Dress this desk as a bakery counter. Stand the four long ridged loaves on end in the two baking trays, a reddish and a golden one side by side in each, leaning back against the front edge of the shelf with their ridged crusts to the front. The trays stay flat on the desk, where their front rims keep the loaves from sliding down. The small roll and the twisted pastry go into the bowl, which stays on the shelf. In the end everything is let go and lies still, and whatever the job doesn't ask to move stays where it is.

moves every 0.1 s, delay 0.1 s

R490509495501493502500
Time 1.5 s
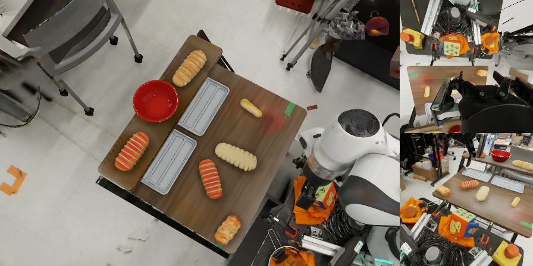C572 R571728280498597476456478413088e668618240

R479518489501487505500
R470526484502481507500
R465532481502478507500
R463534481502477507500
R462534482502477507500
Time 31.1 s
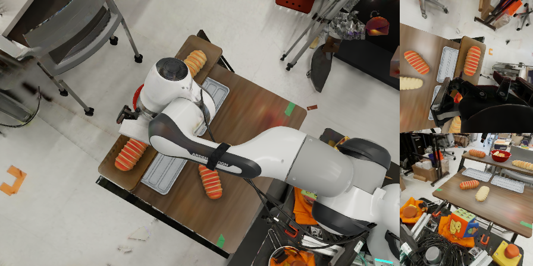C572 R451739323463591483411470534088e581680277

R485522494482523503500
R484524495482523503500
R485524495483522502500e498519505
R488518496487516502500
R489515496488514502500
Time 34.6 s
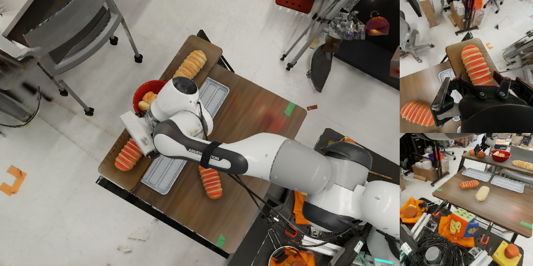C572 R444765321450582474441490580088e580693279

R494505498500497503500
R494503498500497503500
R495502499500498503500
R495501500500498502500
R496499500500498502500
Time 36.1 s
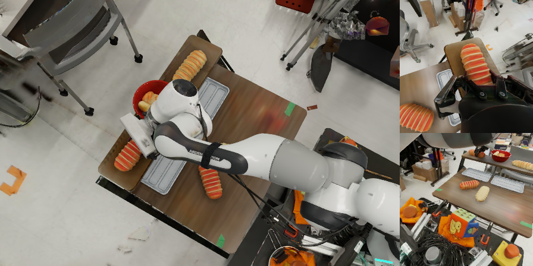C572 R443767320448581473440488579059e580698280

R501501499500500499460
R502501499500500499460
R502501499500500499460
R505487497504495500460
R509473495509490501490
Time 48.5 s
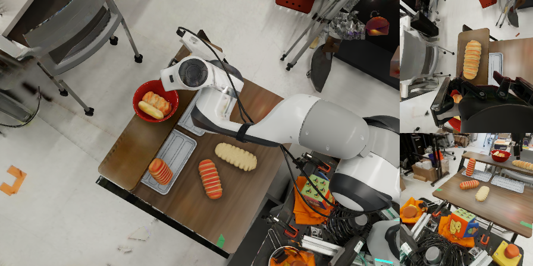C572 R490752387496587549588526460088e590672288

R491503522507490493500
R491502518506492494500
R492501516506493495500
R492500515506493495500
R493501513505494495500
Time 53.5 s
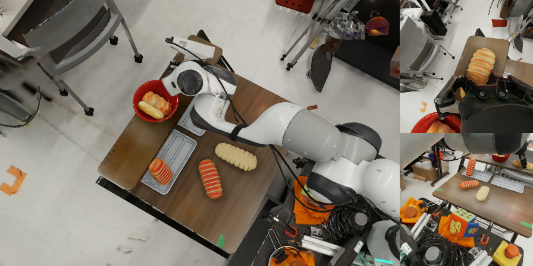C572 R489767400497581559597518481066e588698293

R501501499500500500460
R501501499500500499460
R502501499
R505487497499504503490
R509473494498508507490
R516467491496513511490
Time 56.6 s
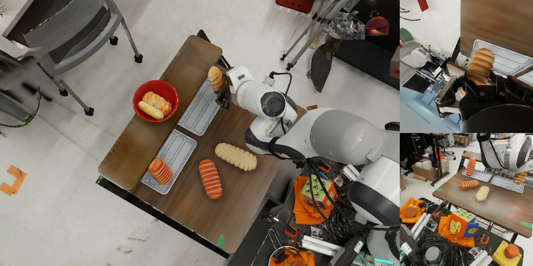C572 R517766382465576555459541418066e594655280

R499512501498509507490
R497510503499507505490
R495508504499505504490
R493507505500505504490
R493506506500504504490
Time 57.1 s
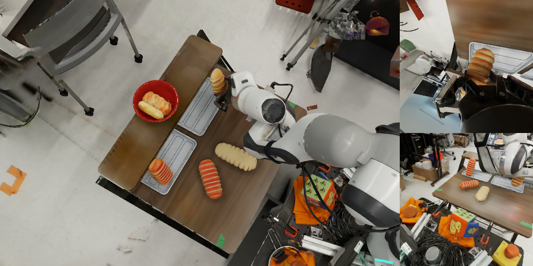C572 R517771382465575556449535421065e592658279

R492506505500504504490
R494505504500502503490
R495503503
R496501502
R497500502
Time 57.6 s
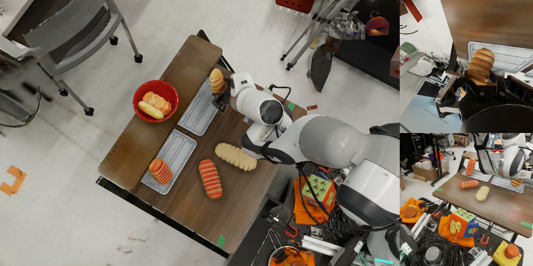C572 R516773382464574557446534423065e591660280

R497499502
R498499502
R499500501
hold
hold
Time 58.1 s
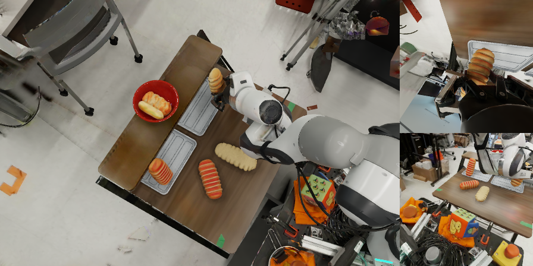C572 R515772383464573557445533423065e590661280

hold
hold
hold
hold
R497508502502500499490
R495515503503500498490
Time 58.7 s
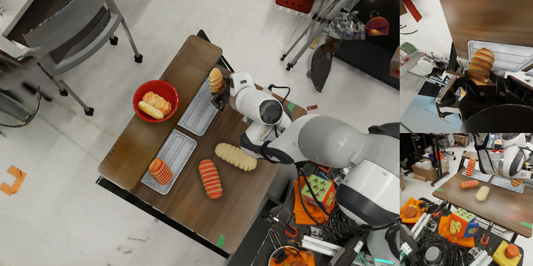C572 R515773383464573557446533423065e590662280

R493520503503500498490
R493519503504499498490
R494515504504500498490
R495511505504500498490
R495508505504500498490
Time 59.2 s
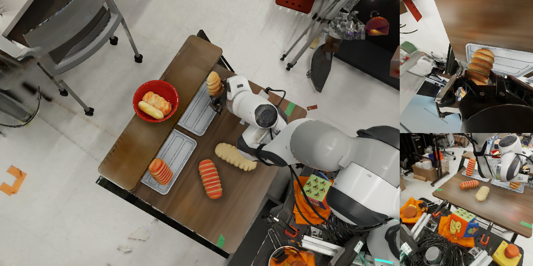C572 R513780383465573559447536423065e587667280

R495506504503500499490
R496504504
R497504504503501499490
R497505504503501499490
R497503503
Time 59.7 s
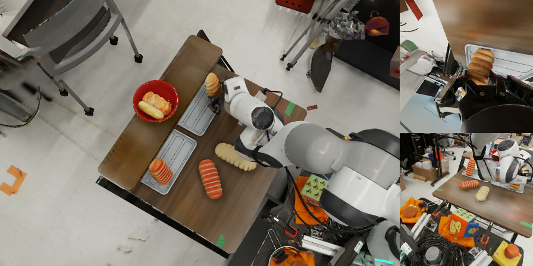C572 R512783384465572560448538424065e585671280

R497502502
R499500502
hold
hold
hold
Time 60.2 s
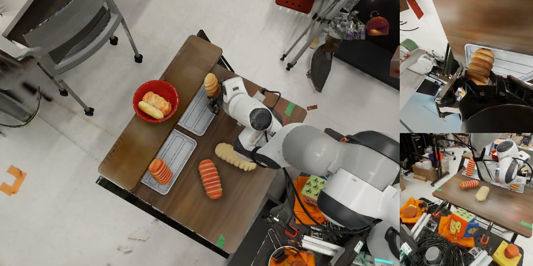C572 R512783385465572560448539424065e584673279

hold
hold
hold
hold
hold
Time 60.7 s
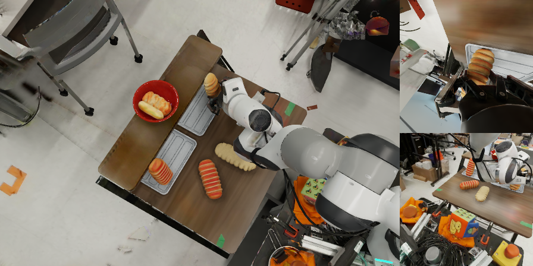C572 R512783385466571562448540425065e583673278

hold
hold
R500500499500500500523
R500500499500500500523
R500499499500500500523
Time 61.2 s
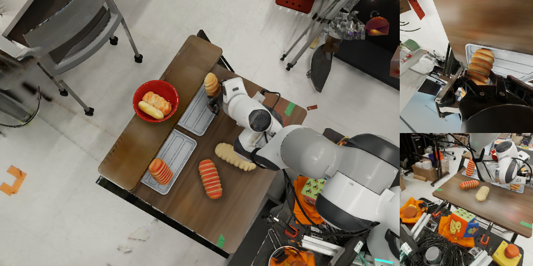C572 R512783385466571562447540425072e583673278

R501499499500500500516
R501499498500500500507
R501499498
R514488486
R527478474
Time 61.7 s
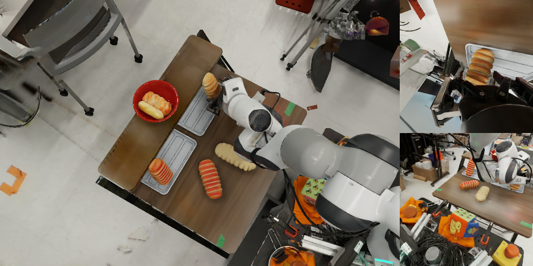C572 R512783385466571562448540425088e584672277

R534479461496500499500
R536483450492500498500
R534486446489499498500
R530492442487498498500
R528497439486497498500
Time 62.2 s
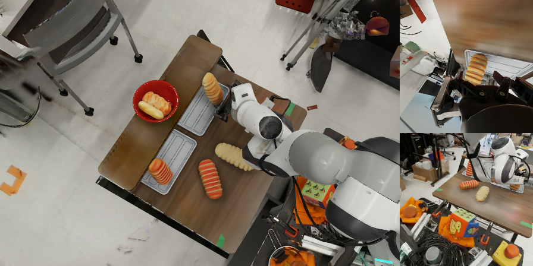C572 R520779374467574559447537424088e586662273

R526500440486497498500
R525501440485496498500
R525502441485496497500
R524501443485497497500
R524500442485497497500
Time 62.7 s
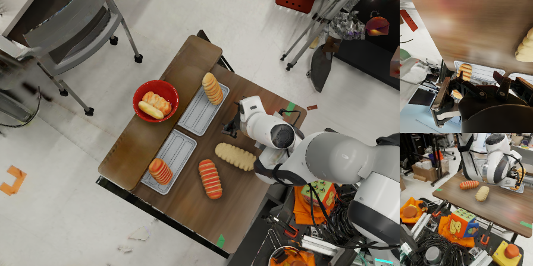C572 R526782356467582547449527418088e593652273

R523500440485497497500
R523499441485496497500
R524499441485496497500
R524498443485496497500
R523497446487497497500
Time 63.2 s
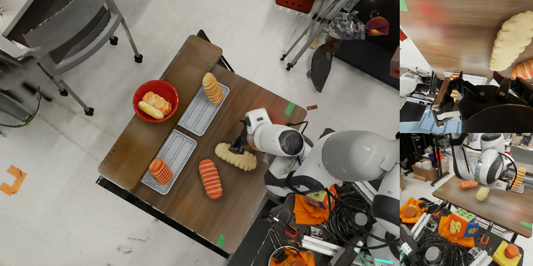C572 R532786339468589533451514414088e600645275

R519494458490497498500
R517494462491497498500
R515494465492497498500
R515495468492497498500
R513494471493497498500
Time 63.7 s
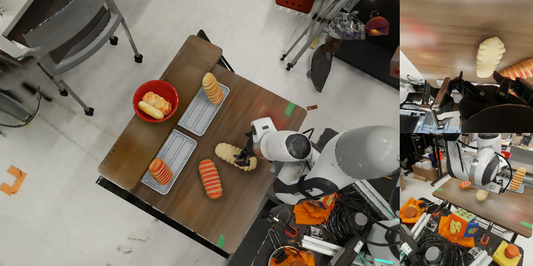C572 R536787328468592524452506412088e605641277

R512494474494497498500
R511493477495497498500
R510493478496497498500
R510492478496497498500
R510492478496497498500
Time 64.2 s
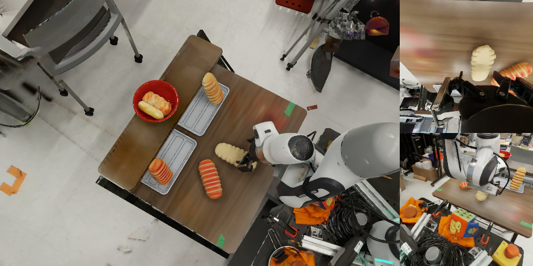C572 R537788323469593519453503412088e608640278

R510492480496497498500
R509492484497497498500
R508492487498497498500
R507491488498497499500
R506491488498497499500
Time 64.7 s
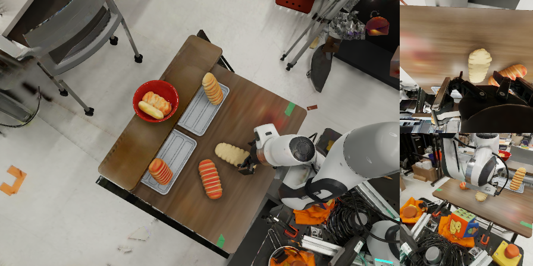C572 R538788321469593517453501412088e609639279

R507491489498498499500
R507491490498498499500
R506492491
R504494494
R503496496
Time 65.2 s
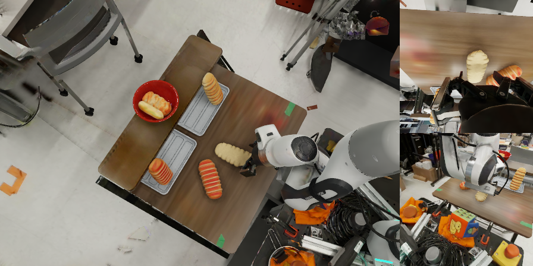C572 R540786318469594515455500411088e611637279

R501499498
hold
R499503501
R498503501
R498503501
R498503501
R498503501
R498503501
R498503501
R498502501
R498502502
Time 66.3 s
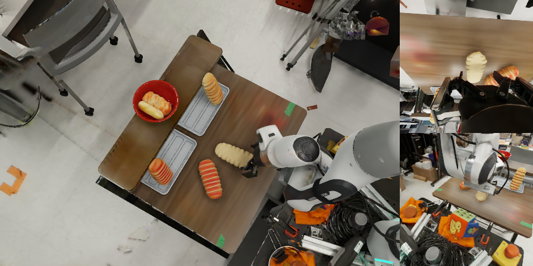C572 R541786317470594515455500411088e612636278

R497501502
R497501502
R498500502
hold
hold
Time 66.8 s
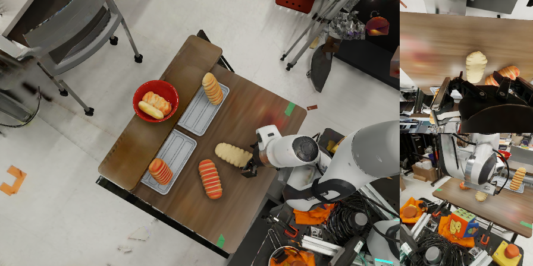C572 R540786318470594515455499411088e612637279

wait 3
R500512500
R500524500501499500500
R500530501
R499533501
R498528502
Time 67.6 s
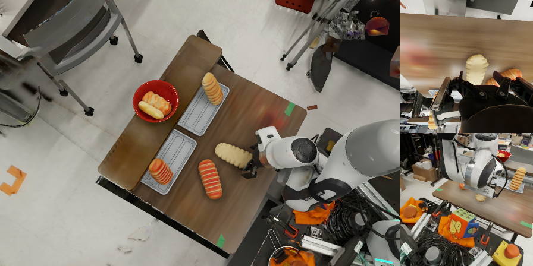C572 R541792317470594514455499411088e609640281

R497523502
R496515503
R496510503
R497505503
R498502502
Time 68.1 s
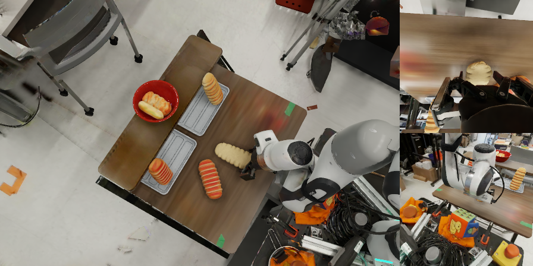C572 R540799317470594514455499411088e604646283

R498501502
R498500502
R498499502502498500488
R499499502502498500489
R499500501501498500460
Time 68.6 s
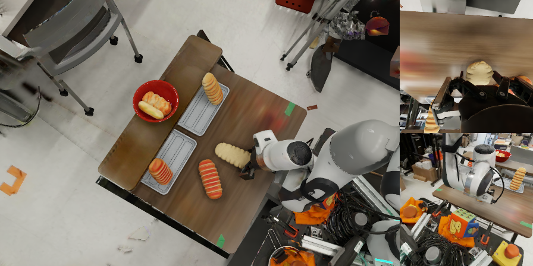C572 R540799318470594515455499411076e604646283

R500500501501499500460
R500500501501499500460
R501501500500500500460
R501501500500500500460
R501501500500500500460
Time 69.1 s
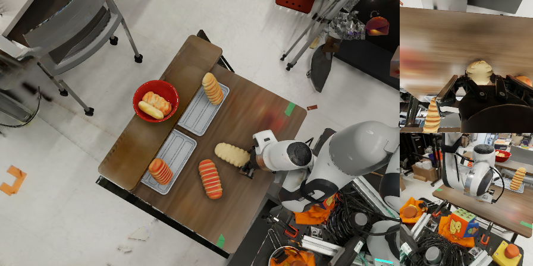C572 R540799318469594515456500410062e604646282

R501479500500500500460
R501458500
R485446498500502500490
R473439494499503499490
R463451490498504498490
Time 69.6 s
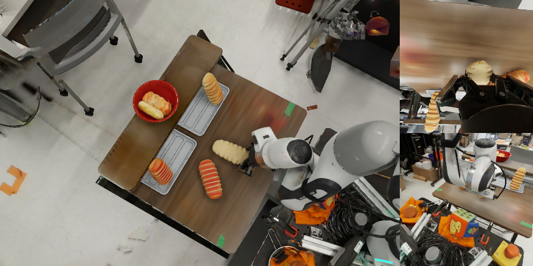C572 R535790320468593517456501410062e605643280

R457467488498504498490
R457482489498505498490
R457493492498505498490
R456498495498506498490
R455501497498506499490
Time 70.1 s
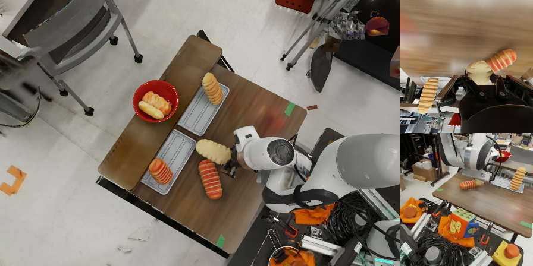C572 R519781316469593517455501411062e604640272

R452503500498506499490
R451504502498506499490
R451504504498505498490
R451504510498505499490
R451505516498505499490
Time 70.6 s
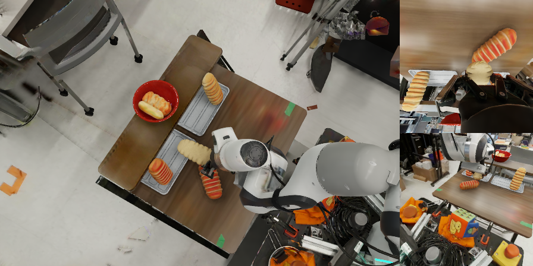C572 R502782316469593518453501412062e596646270

R453505519498505499490
R454506522498505499490
R454506523498505499490
R466492517499504502490
R478478511500504505490
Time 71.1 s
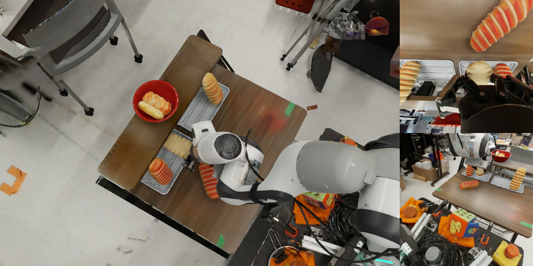C572 R487783323469593519451502413062e591654272

R489472505501504507490
R494468502502504508490
R497468500503503509490
R498466499503503510490
R496460501504503511490
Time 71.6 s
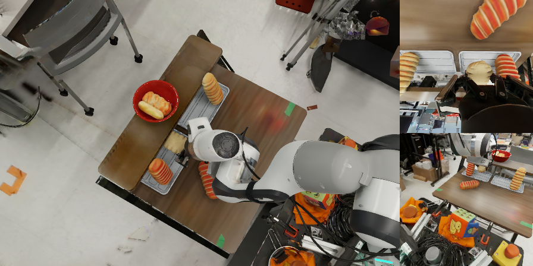C572 R483779326463590523451502413062e590655271

R493455502504503512490
R489451504505502512490
R486448506505502513490
R482446508505502514490
R478444510506502515490
